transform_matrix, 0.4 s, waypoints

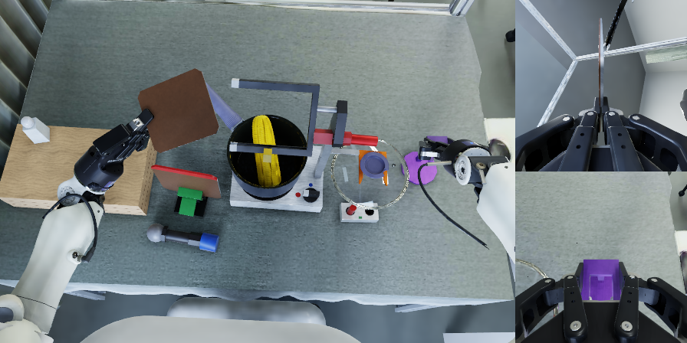R 529 -414 126, 62 1 -79, 2 -100 0, 45. L 470 168 317, 50 -69 53, 47 -30 -83, 5. Camera 122 -36 988, 36 1 -93, 4 -100 0
right matrix: 0.785 0.022 0.619 0.529 0.018 -1.000 0.013 -0.414 0.619 0.001 -0.785 0.126; gripper: 0.045
left matrix: -0.733 0.465 0.496 0.470 -0.658 -0.305 -0.688 0.168 -0.169 -0.831 0.530 0.317; gripper: 0.005

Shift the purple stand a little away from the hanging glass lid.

right matrix: 0.785 0.022 0.619 0.529 0.018 -1.000 0.013 -0.414 0.619 0.001 -0.785 0.125; gripper: 0.000
left matrix: -0.715 0.599 0.360 0.475 -0.541 -0.148 -0.828 0.161 -0.443 -0.787 0.430 0.333; gripper: 0.000
